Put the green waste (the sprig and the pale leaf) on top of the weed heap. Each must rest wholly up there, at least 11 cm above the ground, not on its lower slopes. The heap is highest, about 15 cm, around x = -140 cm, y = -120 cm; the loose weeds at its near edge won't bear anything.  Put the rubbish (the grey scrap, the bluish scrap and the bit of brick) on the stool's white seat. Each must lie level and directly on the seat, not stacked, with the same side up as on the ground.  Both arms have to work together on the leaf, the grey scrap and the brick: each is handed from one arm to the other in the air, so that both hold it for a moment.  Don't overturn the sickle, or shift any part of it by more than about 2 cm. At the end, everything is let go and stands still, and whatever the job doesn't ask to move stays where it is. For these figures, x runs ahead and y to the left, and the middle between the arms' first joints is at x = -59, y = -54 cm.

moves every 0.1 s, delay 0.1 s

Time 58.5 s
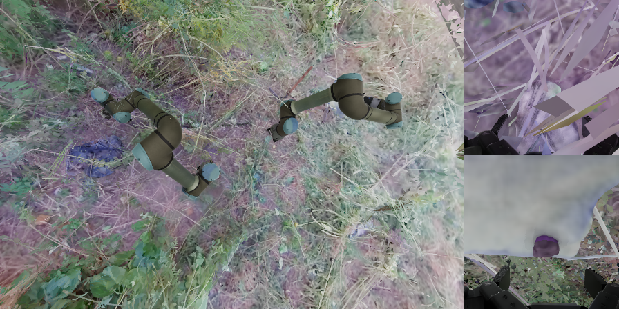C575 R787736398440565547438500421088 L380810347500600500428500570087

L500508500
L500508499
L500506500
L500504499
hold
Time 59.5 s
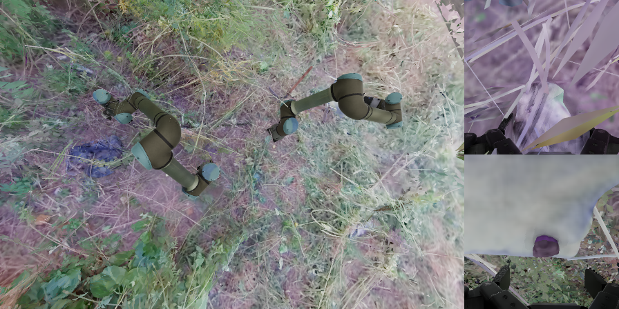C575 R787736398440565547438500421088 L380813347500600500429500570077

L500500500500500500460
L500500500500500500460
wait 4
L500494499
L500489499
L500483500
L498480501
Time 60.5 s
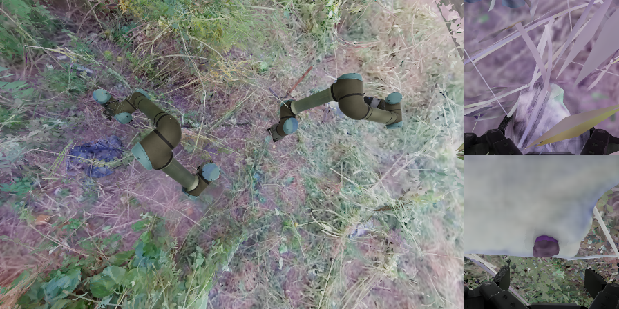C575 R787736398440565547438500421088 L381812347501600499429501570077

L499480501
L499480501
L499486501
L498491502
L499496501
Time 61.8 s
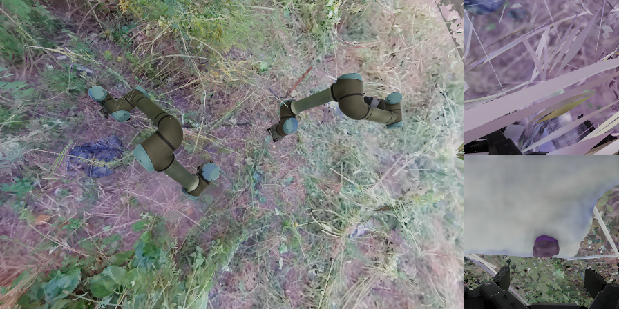C575 R787736398440565547438500421088 L380804347500600500429500570077

L504498507
L514493526502501500490
L531484555503502500490
L551475583505503500490
L574467604507504500490
L598461617508504499490
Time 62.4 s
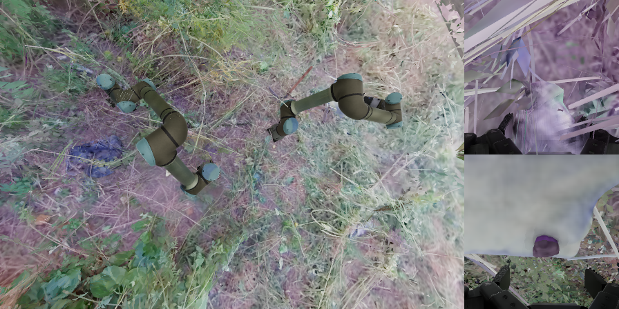C575 R787736398440565547438500421088 L393798369500600504430497572077

L569472578506503499490
L585469580506503497490
L613461588507505496490
L602466578506504496490
L613464567505504496490
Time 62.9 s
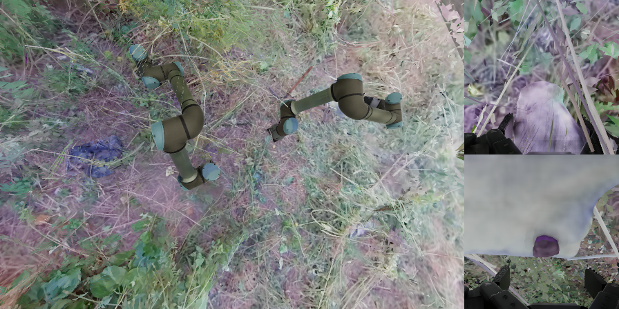C575 R787736398440565547438500421088 L437782412504599515435491575077

L641457566506505494490
L626462557505505495490
L628462542504505493490
L649457534504505492490
L633462528504505493490
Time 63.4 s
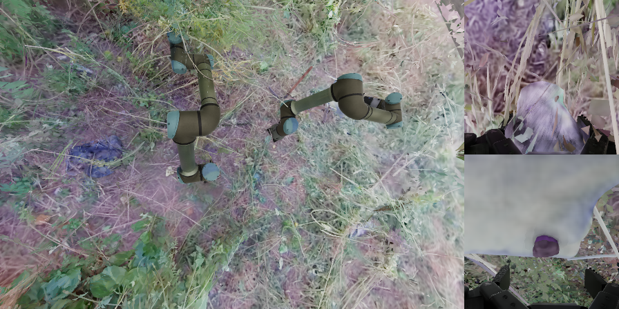C575 R787736398440565547438500421088 L492765437514597522439491579077

L625463512503505493490
L636460502501506492490
L621465501501505493490
L604469491500504493490
L604469483500504493490
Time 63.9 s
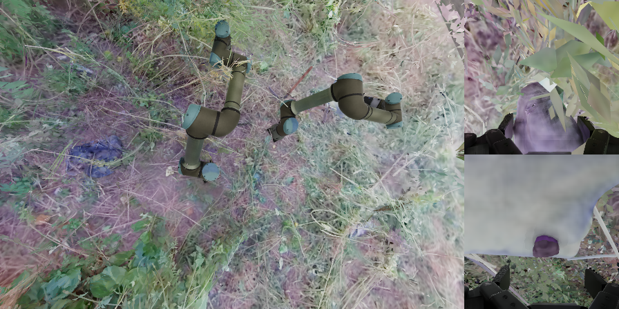C575 R787736398440565547438500421088 L552748442526594524445495583077

L627462475500506492490
L592472477499504494490
L555483484499503496490
L524492492
L506498497
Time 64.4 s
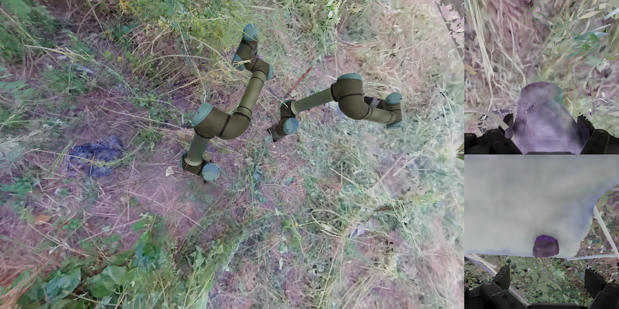C575 R787736398440565547438500421088 L592736434536591521450500586077

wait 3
R498500503500499500500
R493499512499497500500
R486498524498495499500
R477497538497492498500
R467496548496490497500
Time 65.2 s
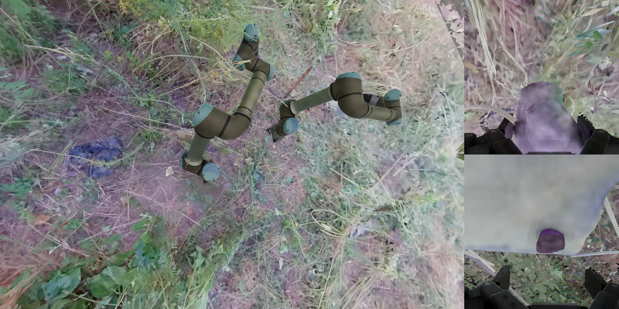C575 R784736404438566544442499419088 L593735433537591521450500587077

R456496558496487497500
R446495564495485496500
R435494568495484495500
R423492569495483494500
R412492567496482493500
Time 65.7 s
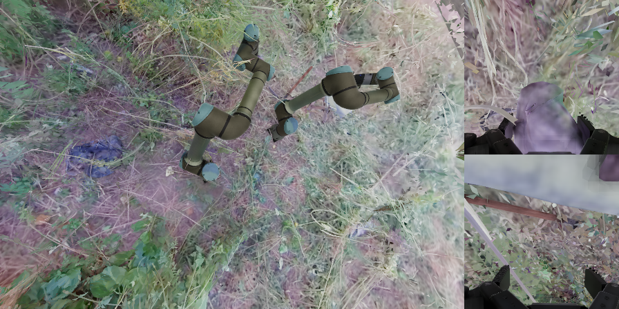C575 R760734432435572524461496408088 L593735433537591521450500587077

R401491563497480493500
R392491556497479492500
R384490548498479492500
R378489538499480492500
R374489526500480492500
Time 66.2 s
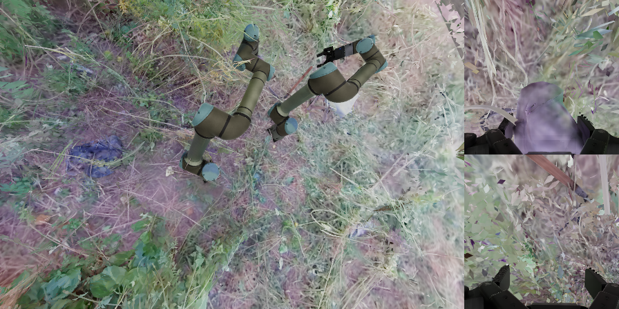C575 R712730458440580500491494401088 L593735433537591521450500587077

R373488514501480492500
R374489502502480493500
R378488492503481494500
R383488482503482494500
R392488474503484495500
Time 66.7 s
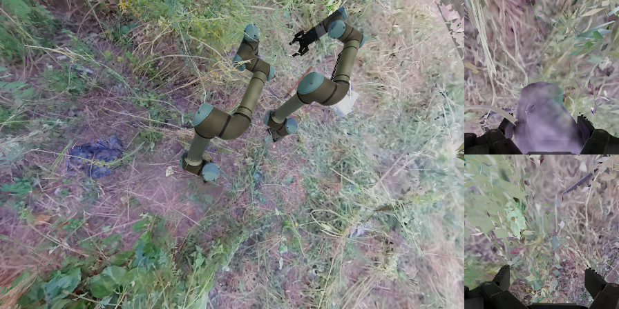C575 R655725461452586485522495403088 L593735433537591521450500587077

R402489467503485496500
R413490464504486497500
R425491463504488497500
R438492465503490498500
R452493470503492499500
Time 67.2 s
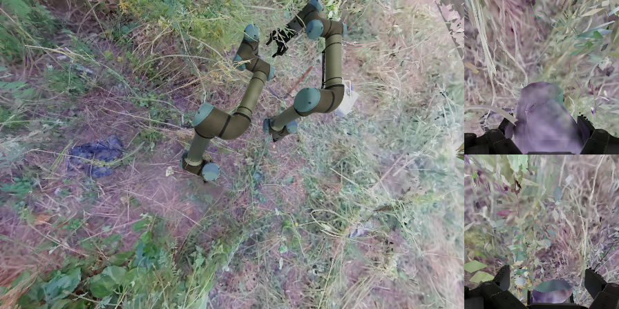C575 R613721446461590480543498410088 L593735433537591521450500587077

R465495477502494500500
R479497485502496500500
R491498493
R498499498
hold
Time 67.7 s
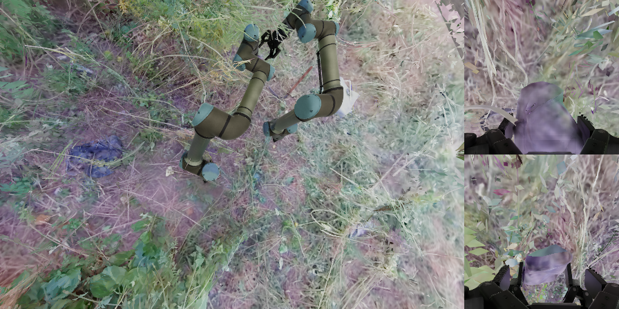C575 R601719438463591479550500413088 L593735433537591521450500587077

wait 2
R495513498
R484538492
R480548488
R486531491
R496508497
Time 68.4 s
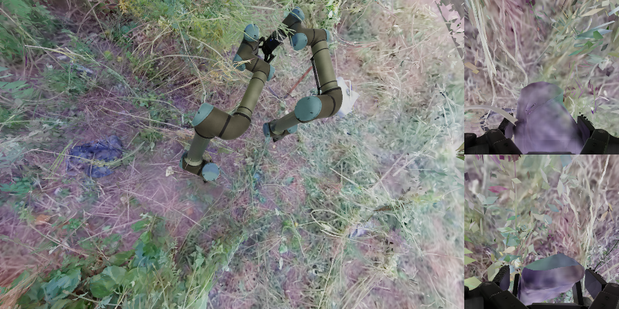C575 R596731436464591479550500413088 L593735433537591521450500587077

hold
hold
hold
R500499500500500500460
R500499500500500500460
R500500500500500500460
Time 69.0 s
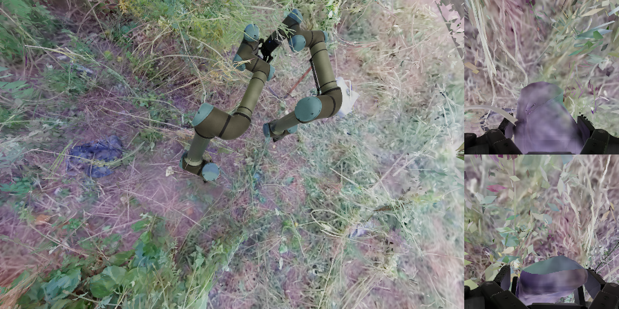C575 R596732435464591479550500413079 L592736433536591521450500587077

R499500501500500500460
R499500501500500500460
R499500501500500500460
hold
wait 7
L501500500500500500514
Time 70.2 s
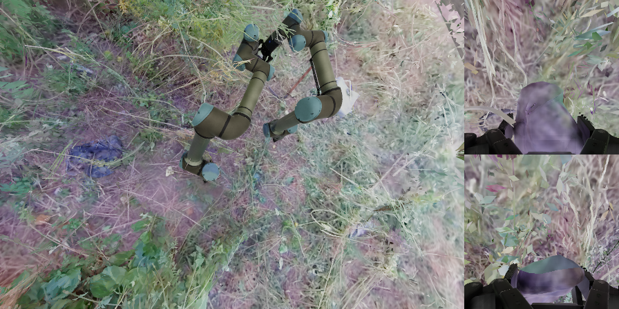C575 R596732435464591479550500413072 L592736433536591521450500586077

L501499500500500500510
L501499500500500500510
L501499500500500500507
hold
hold
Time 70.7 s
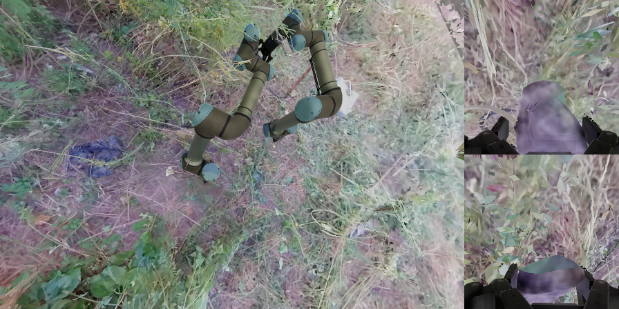C575 R596732435464591479550500413072 L593735433536591521450500587087

L497494499
L495489497
L493485497
L493485497
L493485497
L494484497
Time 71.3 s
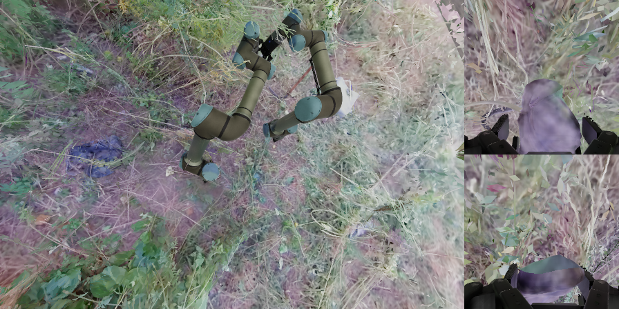C575 R596732435464591479550500413072 L591731432536591521450500586087

L493484497
L493485497
L495490498
L498495499
hold
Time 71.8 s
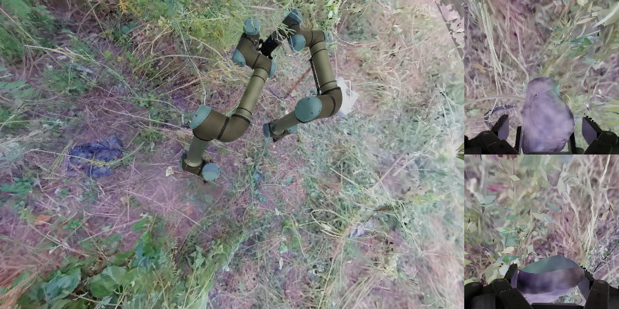C575 R596732435464591479550500413072 L588725431536591521450500586087

hold
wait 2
R506500505500502500490
R522501520499504500490
R547502540498509501490
R574504556496512502490
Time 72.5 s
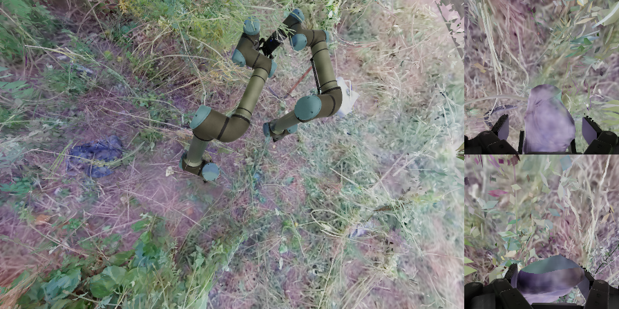C575 R600732440463591480547500412072 L588724431536591521450500586087

R598504563495516503490
R618505563495518504490
R632505555496520505490
R640506543497520506490
R640505528497520507490
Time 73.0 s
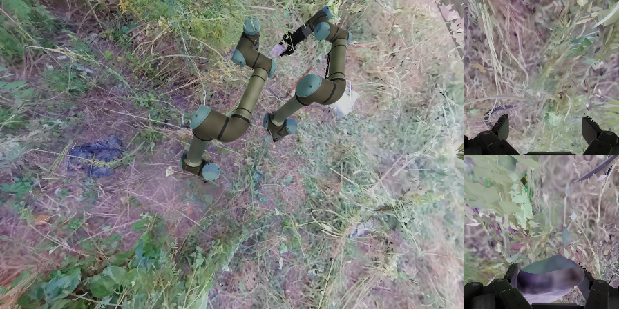C575 R650734467453587485522496403072 L588724431536591521450500586087

R632505514498518507490
R615505503499516506490
R589504496500512504490
R556503495500508503490
R524501497500503502490
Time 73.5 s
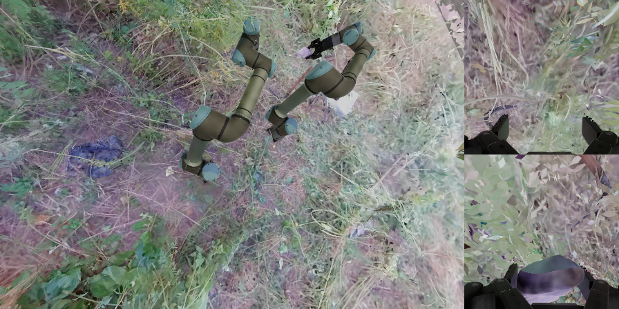C575 R702736472443582497497495400072 L588725431536591521450500586087

R506500499
hold
hold
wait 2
R508501498499502500490
R531502494500505501490
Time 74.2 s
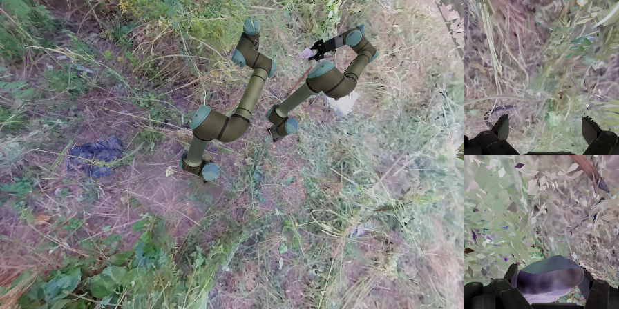C575 R706736471442581498496494400072 L588725431536591521450500586087

R563503487500509503490
R594505476501513506490
R615506462501517507490
R628507444503520508490
R631507428504521508490
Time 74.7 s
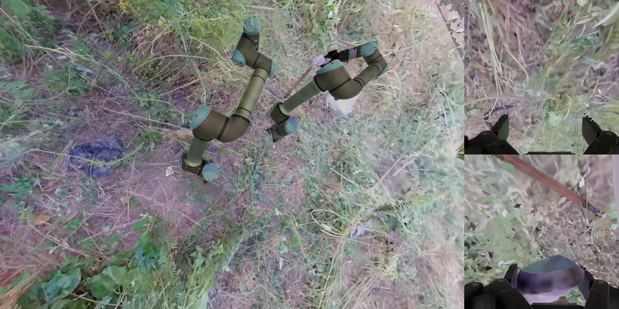C575 R742738461437577510477494403072 L588725431536591521450500586087

R626508413506522508490
R614508404506522507490
R597507401506520506490
R577506409506517504490
R555505425505514503490
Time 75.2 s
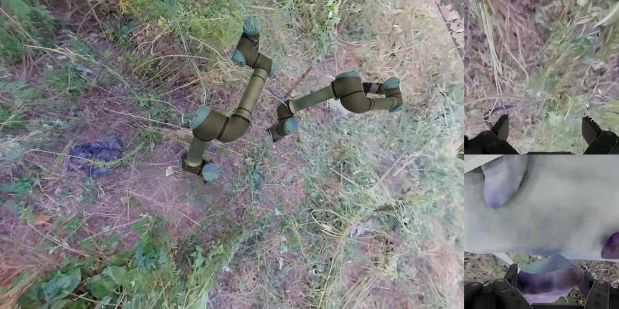C575 R795741420437567538447498415072 L588725431536591521450500586087

R532504452503509502490
R513502479501504501490
R503501495
R500500500
hold
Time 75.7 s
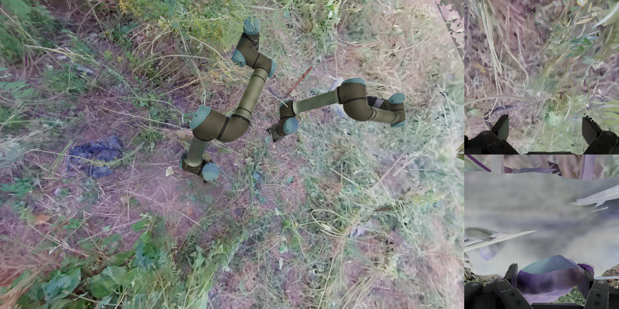C575 R807743404440564547438500421071 L588724431536591521450500586087

hold
R499504500
R499508500
R499512500
R500512500
R500511500
R500510500
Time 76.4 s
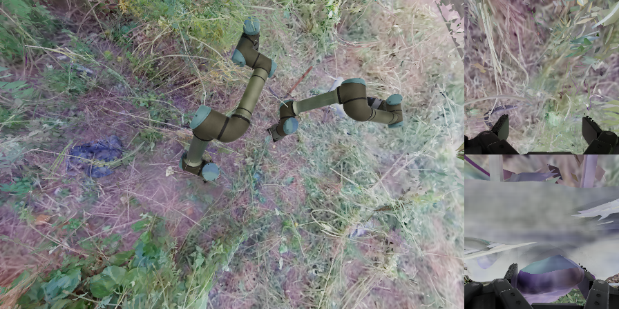C575 R807746404440565547438500421071 L588725431536591521450500586087

R500508500
R499508500
R499505500
R499503500
R500500500500500500517
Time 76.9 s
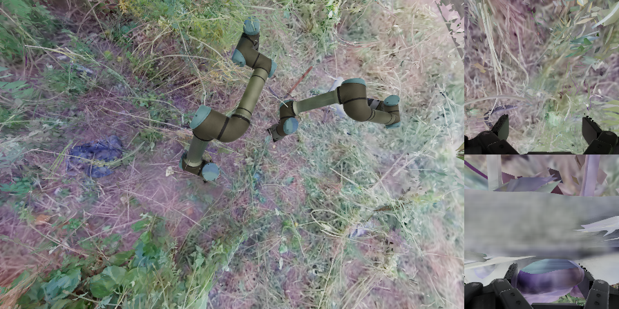C575 R806749404440565547438500421071 L588724431536591521450500586087

R500500500500500500517
R500500500500500500517
R500500500500500500511
hold
R501500499
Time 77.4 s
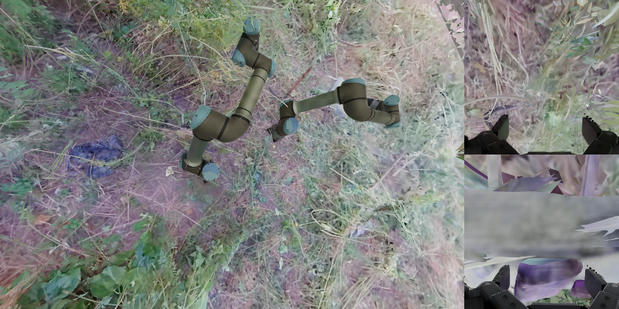C575 R806749404440565547438500421088 L588724431536591521450500586087

R501494499
R502489499
R502485499
R502485498
R502485498
